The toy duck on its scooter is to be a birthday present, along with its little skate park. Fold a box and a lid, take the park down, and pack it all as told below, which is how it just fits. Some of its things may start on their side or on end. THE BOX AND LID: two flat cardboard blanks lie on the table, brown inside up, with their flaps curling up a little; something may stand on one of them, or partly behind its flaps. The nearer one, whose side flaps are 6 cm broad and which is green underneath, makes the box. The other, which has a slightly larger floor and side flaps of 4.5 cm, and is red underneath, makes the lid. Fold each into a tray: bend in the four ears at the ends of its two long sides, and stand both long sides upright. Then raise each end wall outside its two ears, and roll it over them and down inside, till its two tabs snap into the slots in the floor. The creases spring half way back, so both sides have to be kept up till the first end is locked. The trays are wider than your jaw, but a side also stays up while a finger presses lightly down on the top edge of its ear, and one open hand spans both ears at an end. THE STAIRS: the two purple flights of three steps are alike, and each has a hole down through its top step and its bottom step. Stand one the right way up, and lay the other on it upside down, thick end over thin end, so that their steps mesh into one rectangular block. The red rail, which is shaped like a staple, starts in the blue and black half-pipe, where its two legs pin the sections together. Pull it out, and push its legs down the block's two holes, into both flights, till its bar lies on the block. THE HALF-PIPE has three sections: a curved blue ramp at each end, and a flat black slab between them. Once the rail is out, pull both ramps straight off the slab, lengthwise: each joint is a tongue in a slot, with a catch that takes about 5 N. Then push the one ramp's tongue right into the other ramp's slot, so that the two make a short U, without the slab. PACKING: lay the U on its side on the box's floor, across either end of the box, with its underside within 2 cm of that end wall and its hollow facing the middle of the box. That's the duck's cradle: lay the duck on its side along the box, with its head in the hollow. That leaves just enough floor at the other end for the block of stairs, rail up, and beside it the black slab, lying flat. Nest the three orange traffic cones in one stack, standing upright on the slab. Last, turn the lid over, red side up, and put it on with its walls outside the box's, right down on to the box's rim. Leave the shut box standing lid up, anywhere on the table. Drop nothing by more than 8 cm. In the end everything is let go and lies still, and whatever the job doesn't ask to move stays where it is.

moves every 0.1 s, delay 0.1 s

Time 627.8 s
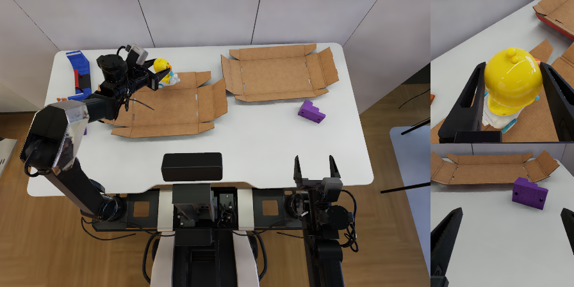C572 R571670297501503600600500499097 L454664375557536574580499439052

L521498521501495499490
L520498522501494499490
L521498527501491499490
L528495531503491499490
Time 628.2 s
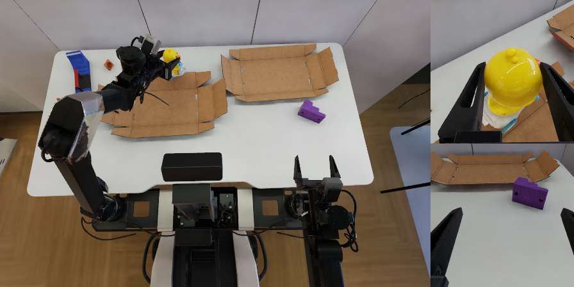C572 R571670297501503600600500499097 L461664385548536580586499449052

L521498521501495499490
L520500522501494499490
L521499527501491499490
L525496529502491499490
